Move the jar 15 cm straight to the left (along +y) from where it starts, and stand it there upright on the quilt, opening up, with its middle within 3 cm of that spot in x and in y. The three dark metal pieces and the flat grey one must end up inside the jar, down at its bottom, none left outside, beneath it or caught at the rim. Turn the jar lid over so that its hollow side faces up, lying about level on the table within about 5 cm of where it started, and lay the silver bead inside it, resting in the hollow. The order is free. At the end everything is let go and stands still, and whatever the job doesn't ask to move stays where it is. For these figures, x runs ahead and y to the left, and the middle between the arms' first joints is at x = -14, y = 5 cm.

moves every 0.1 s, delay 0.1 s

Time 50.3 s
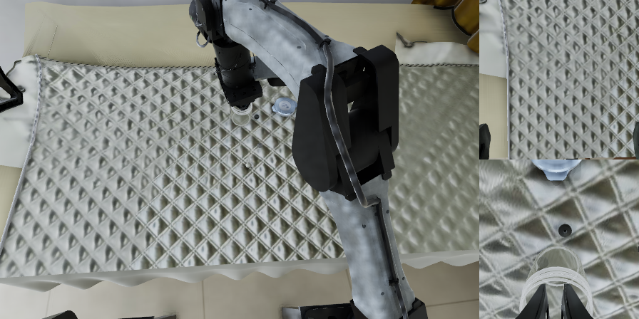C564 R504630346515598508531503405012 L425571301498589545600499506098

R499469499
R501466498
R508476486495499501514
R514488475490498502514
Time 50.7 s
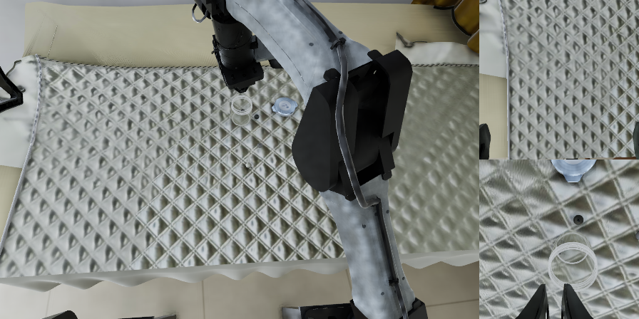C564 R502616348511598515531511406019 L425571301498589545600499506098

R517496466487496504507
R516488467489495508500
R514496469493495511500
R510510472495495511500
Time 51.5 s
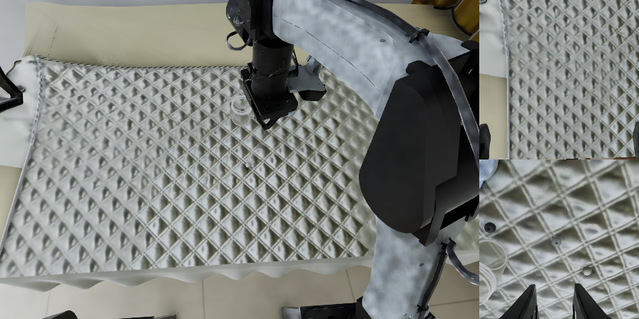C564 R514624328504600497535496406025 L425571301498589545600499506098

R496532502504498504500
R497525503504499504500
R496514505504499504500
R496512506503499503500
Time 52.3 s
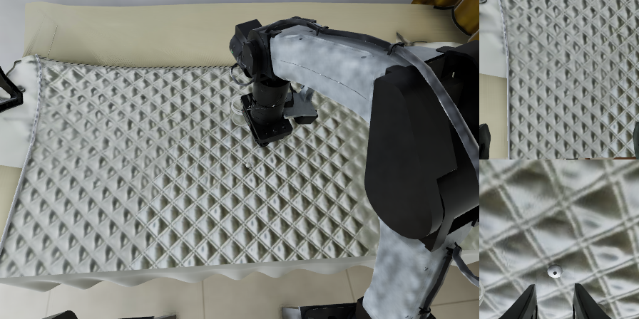C564 R513636328501600501535501406025 L425571301498589545600499506098

R499513500
R499514499
R499514499
R499514499
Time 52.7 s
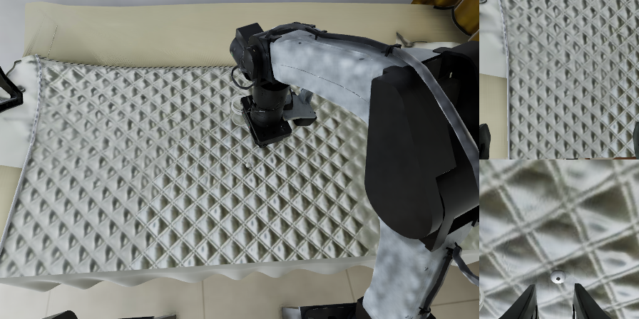C564 R513637328500600502535502406025 L425571301498589545600499506098

R499514498
R500515497497499500500
R500515497496499500500
R500513497496499500500
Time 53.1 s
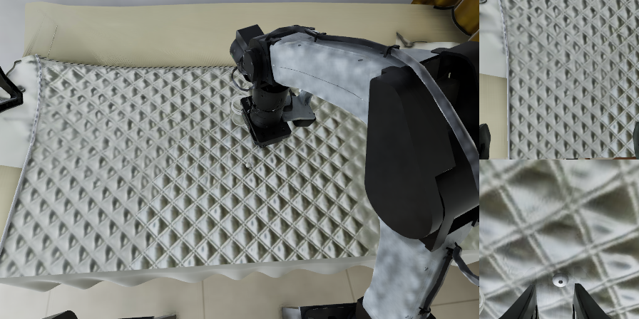C564 R513638328500600503535503406025 L425571301498589545600499506098

R500512498497499500500
R500512497497499499500
R500512497496499499500
R501512497496499499500
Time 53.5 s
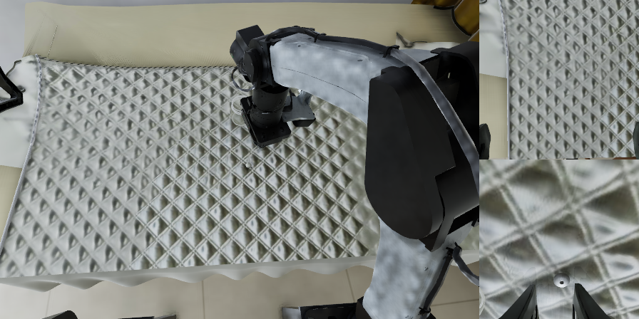C564 R513639329499600503535503407025 L425571301498589545600499506098

R501510497497499499500
R500505498
hold
hold
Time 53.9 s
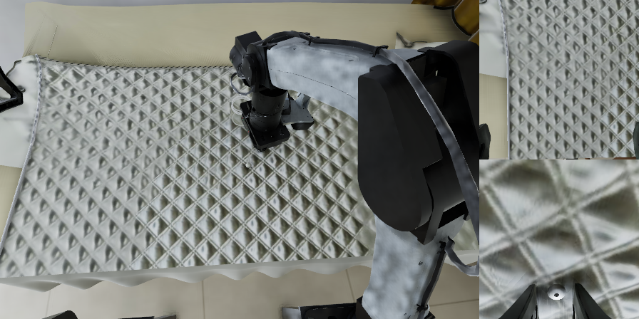C564 R513641328500600501536500407025 L425571301498589545600499506098

hold
R500500500500500500482
R500500500500500500482
R500500500500500500492
hold
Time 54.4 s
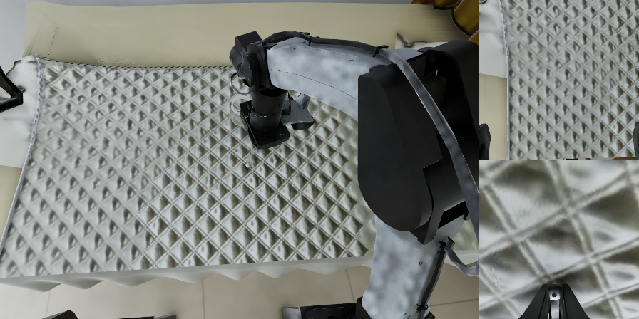C564 R513641328500600500536500407009 L425571301498589545600499506098

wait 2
R500495500
R500490500
R499475501
R498460504
R491445515
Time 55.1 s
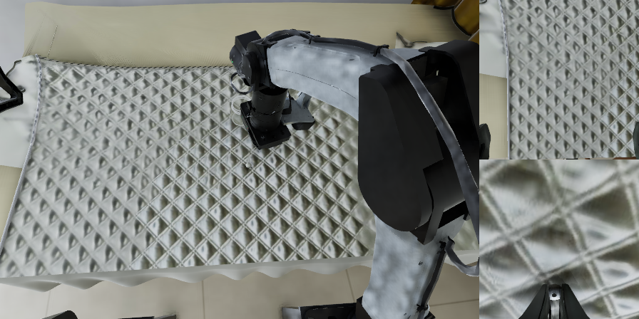C564 R513639327501600499536499407009 L425571301498589545600499506098

R486438521
R484450524497500503500
R487472519492501505500
R492491509488500504500
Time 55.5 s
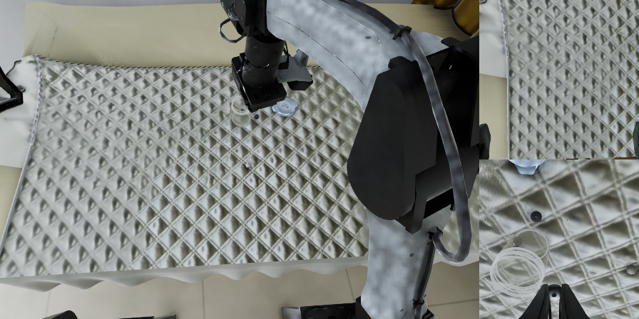C564 R506620341495600506536508407009 L425571301498589545600499506098

R494500504487500505500
R494500504490500506500
R492498504492499507500
R493498503494499507500
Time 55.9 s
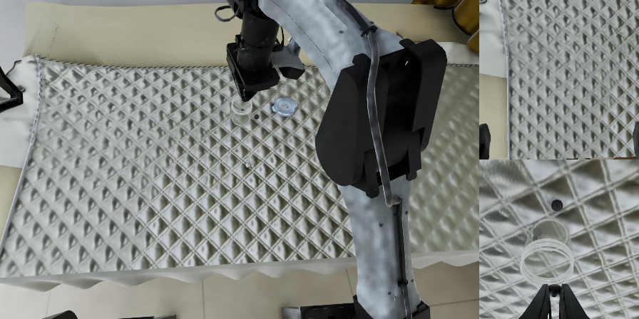C564 R504621344490599497536501407009 L425571301498589545600499506098

R494498502495499505500
R497501498496500503500
R499504497497500502500
R500506496
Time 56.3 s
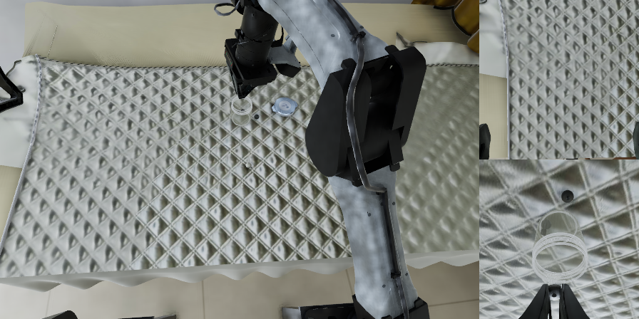C564 R502622346485599493536499407009 L425571301498589545600499506098

R500508498
R500504501
R499500503
R499497503
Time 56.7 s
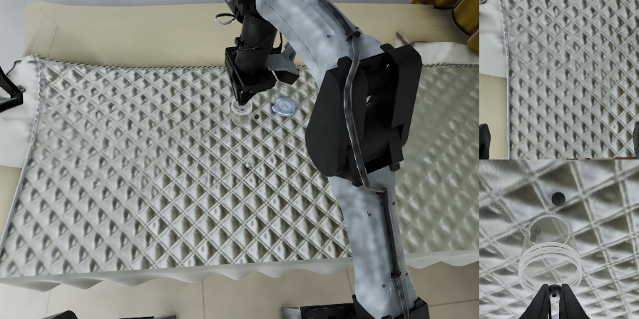C564 R502626344486598490536496407009 L425571301498589545600499506098

R499494503
R500494502
R500494501
R500493501
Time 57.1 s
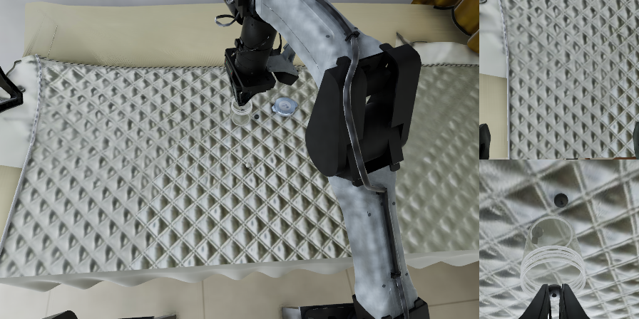C564 R502626345486598491536496407009 L425571301498589545600499506098

R500492501
R500492501
R500492501
R500493501
R500493501
R500494501
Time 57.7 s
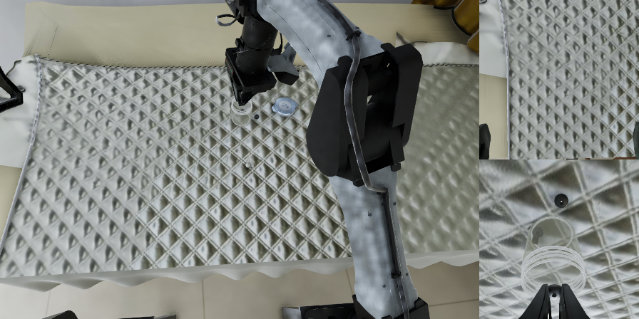C564 R502625345485598491536497407009 L425571301498589545600499506098

R500497500
hold
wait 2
R500506500
R501511500
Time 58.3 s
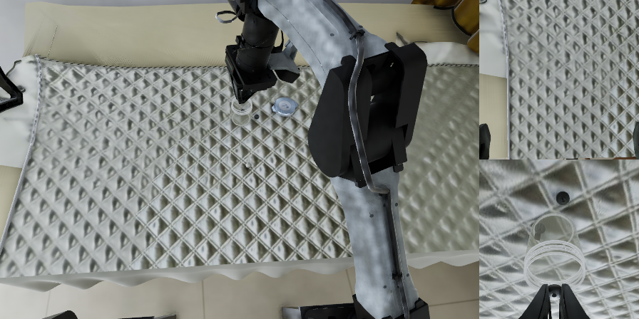C564 R502625345484598492536498407009 L425571301498589545600499506098

R500514500
R500514502
R499510504
R499507504
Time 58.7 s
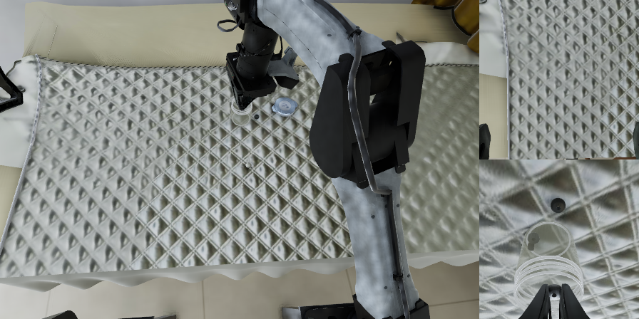C564 R502629344485598491536497407009 L425571301498589545600499506098

R499503503
R499502502
R500501501501500500505
R500501500500500500505
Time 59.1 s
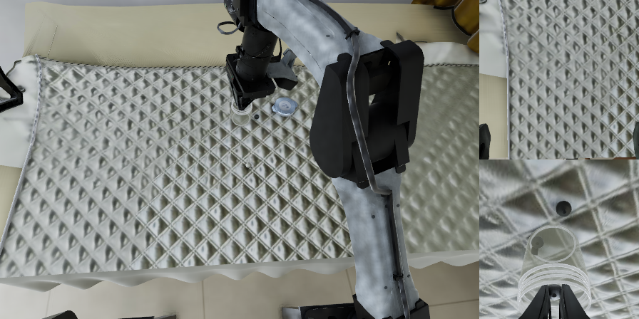C564 R502630345485598492536498407010 L425571301498589545600499506098

hold
hold
hold
hold
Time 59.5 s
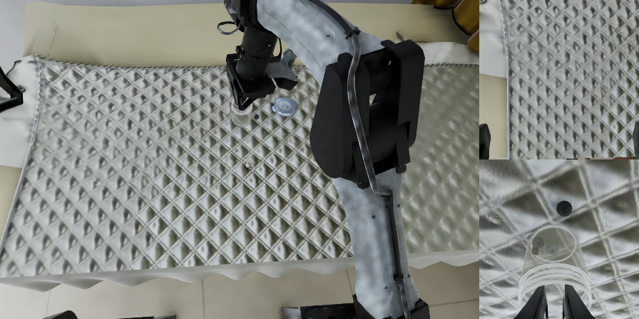C564 R502630345485598492536498407013 L425571301498589545600499506098

R500490500
R500480500
R501476501
R502482499
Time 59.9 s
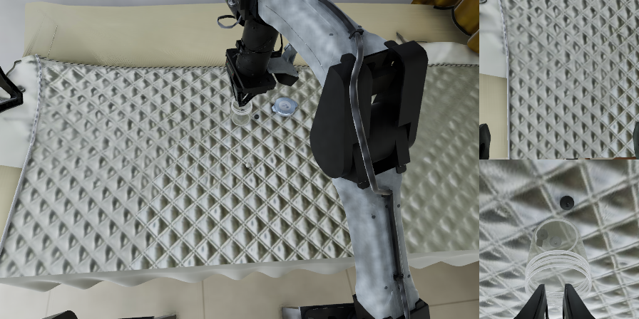C564 R501625346483598495536501407013 L425571301498589545600499506098

R503498494498493498540
R503509492499485497540
R501513493502479497535
R500509497506476498515
